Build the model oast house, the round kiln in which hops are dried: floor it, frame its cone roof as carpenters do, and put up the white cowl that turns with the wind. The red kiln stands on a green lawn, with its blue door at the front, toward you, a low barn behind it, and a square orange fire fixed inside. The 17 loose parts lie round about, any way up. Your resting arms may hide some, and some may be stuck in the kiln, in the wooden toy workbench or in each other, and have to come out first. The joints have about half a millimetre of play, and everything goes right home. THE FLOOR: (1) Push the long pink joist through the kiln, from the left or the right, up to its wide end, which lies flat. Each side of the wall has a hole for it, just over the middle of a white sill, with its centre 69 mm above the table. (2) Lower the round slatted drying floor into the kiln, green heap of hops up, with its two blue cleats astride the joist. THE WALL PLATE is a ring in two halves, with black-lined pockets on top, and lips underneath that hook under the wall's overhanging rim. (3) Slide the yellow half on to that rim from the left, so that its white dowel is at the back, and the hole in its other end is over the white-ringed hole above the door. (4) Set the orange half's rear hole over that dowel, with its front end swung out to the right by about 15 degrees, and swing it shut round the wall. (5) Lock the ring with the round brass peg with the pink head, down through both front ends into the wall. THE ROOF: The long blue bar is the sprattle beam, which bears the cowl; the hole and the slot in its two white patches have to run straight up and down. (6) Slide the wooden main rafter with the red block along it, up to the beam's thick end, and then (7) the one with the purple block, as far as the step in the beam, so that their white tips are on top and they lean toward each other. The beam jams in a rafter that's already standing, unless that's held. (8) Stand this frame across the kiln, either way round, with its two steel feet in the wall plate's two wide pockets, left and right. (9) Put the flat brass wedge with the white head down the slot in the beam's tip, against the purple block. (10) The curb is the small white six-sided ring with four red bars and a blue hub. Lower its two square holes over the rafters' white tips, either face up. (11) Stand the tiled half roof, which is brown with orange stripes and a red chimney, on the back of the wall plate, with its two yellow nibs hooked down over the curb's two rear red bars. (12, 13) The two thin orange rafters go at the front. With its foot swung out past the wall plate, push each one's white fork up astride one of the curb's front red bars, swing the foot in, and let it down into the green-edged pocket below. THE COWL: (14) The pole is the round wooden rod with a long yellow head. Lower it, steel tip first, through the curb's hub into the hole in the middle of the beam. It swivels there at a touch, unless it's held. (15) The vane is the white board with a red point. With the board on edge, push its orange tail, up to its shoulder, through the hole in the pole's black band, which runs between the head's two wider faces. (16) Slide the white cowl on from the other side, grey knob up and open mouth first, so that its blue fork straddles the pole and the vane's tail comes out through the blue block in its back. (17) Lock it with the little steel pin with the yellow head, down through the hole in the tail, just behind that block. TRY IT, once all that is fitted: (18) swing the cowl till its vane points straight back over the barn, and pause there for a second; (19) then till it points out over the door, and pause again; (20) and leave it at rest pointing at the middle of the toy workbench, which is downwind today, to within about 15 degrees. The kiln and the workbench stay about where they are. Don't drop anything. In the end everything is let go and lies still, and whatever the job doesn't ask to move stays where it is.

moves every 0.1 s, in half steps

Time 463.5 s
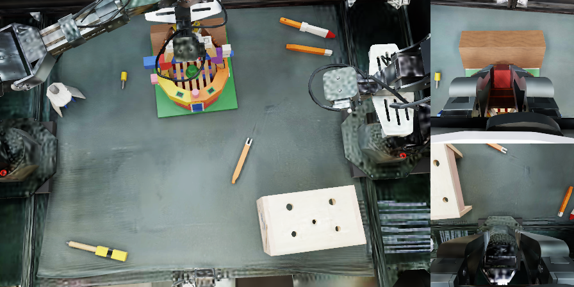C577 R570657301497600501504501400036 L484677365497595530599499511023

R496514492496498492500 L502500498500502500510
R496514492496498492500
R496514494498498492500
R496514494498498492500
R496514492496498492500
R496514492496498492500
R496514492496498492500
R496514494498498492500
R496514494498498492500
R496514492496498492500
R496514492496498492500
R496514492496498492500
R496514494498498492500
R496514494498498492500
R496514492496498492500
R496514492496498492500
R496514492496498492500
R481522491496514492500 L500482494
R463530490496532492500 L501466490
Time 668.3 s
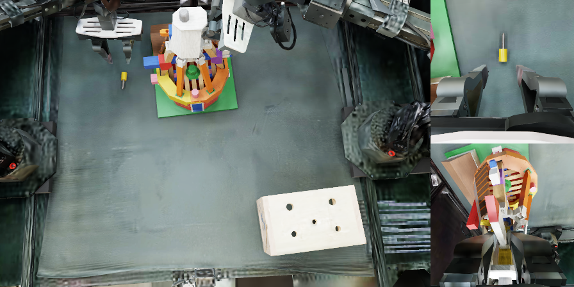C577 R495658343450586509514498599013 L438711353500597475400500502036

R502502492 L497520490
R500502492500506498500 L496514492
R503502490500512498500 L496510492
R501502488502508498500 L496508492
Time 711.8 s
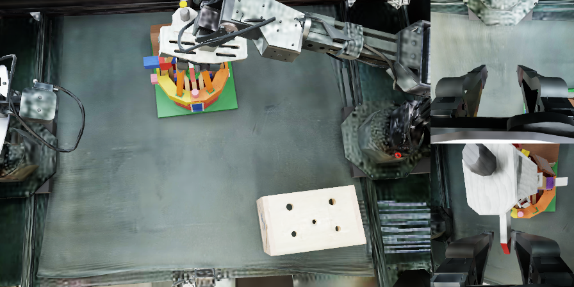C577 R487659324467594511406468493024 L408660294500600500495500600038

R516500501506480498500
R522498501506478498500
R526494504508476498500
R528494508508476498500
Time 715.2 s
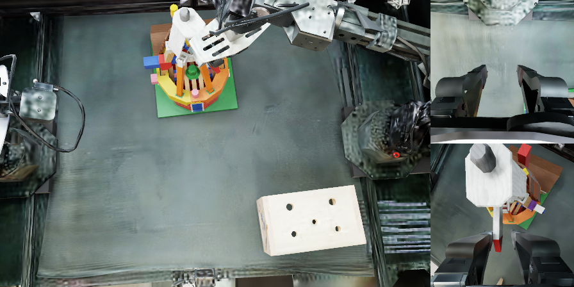C577 R499657328468594510421480442024 L408660294500600500495500600038

R505456488
R511442487
R532454474502488498508
R552470461504478494508
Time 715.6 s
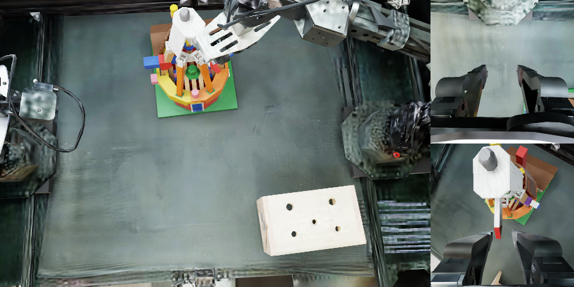C577 R503650326469595510422481440029 L408660294500600500495500600038

R553484457504474492505
R559496453503472490500
R565504454503470488500
R560504459503474488500
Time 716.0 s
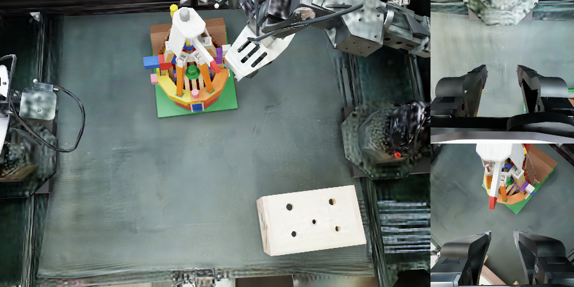C577 R514648319473596507433486427031 L408660294500600500495500600038

R562506460503474488500
R566510460501472488500
R560510465501474488500
R562510466503472488505
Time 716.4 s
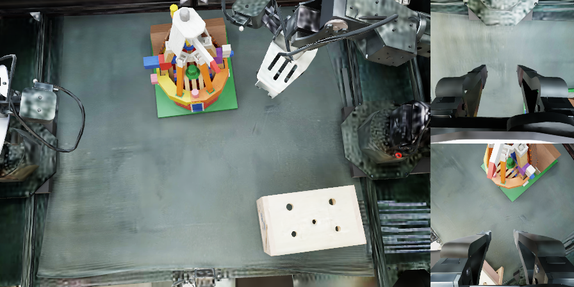C577 R526648313477597505444491417032 L408660294500600500495500600038

R568514464503470486505
R560514467503472488500
R562516472501472488500
R568520472501472486500
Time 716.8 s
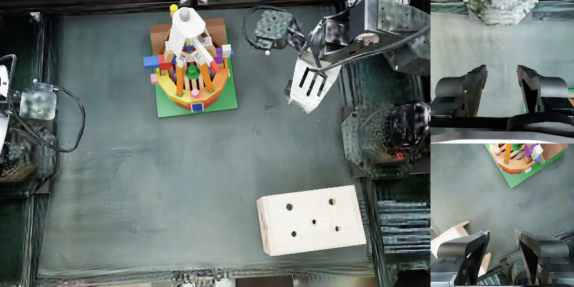C577 R538650309482598503459495409036 L408660294500600500495500600038

R562518474501474488500
R564522474501472486500
R570524476501470486500
R559522479501474486500
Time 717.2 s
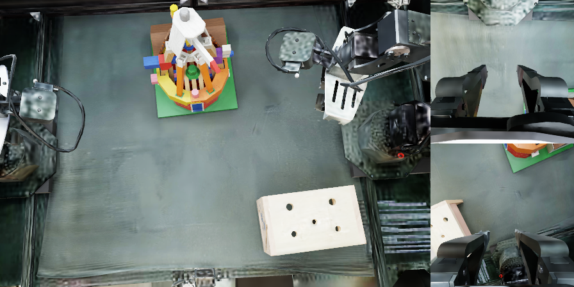C577 R550652305488599502475499403036 L408660294500600500495500600038

R559524479499474486505
R559526481499472486505
R557524483499474488500
R535520488501482490500
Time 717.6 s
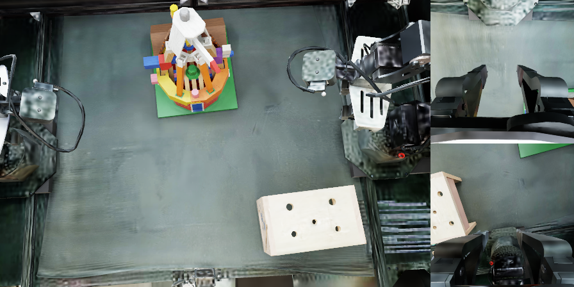C577 R560654303492600500489499401040 L408660294500600500495500600038

R527518490501486490500
R525518491501486490500
R525518491499486490500
R520518493499488490500
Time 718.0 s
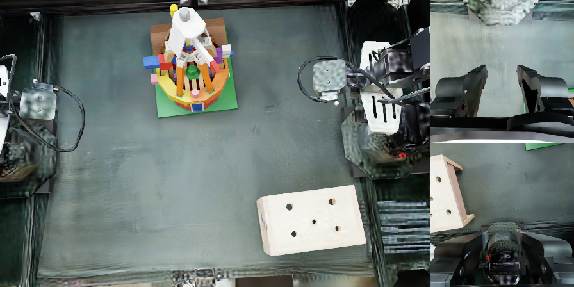C577 R565656302494600500497500400040 L408660294500600500495500600038

R516516495501490490500
R514514495501492490500
R512512493500492492500
R512512495500492492500
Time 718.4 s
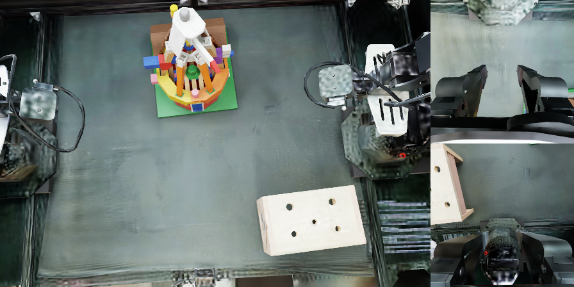C577 R568657301496600500500500400040 L408660294500600500495500600038

R510514495498490492500
R504512496498494492500
R500510496500496492500
R496508496500498494500
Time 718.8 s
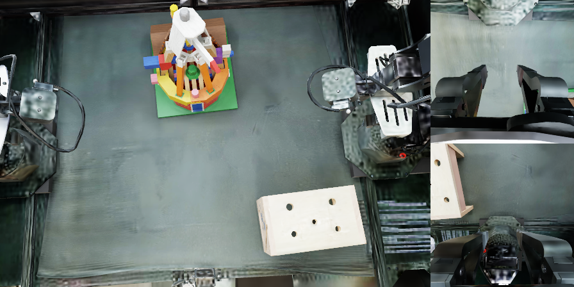C577 R570658301497600500504500400040 L408660294500600500495500600038

R496508496500498494500
R496508498500500494500
R496508498500500494500
R496508498500500494500
R496508498500500494500
R494508498500500494500
R494508498500500494500
R494508498500500494500
R494508498500500494500
R494508498500500494500
R494508498500500494500
R494508498500500494500
R494508498500500494500
R494508498500500494500
R494508498500500494500
R494508498500500494500
R494508498500500494500
R494508498
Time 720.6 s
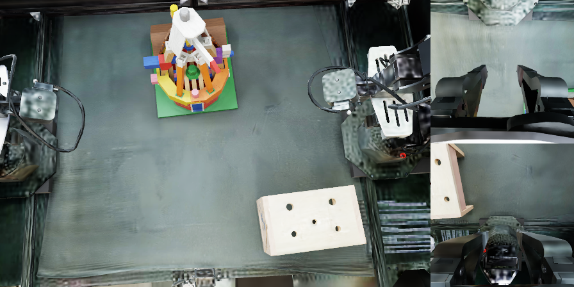C577 R570658301497600500504500400040 L408660294500600500495500600038

R496506498
R496506498
R496506500
R496506500
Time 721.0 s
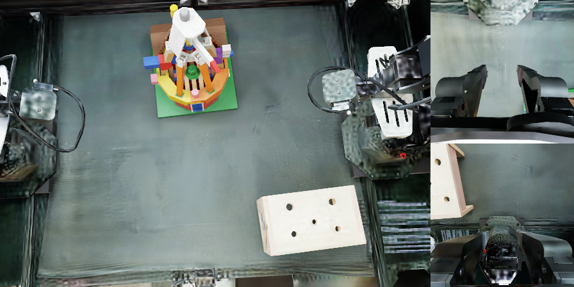C577 R570658301497600500504500400040 L408660294500600500495500600038

R496506498
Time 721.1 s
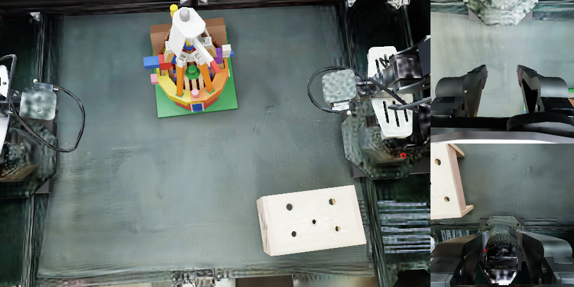C577 R570658301497600500504500400040 L408660294500600500495500600038

done
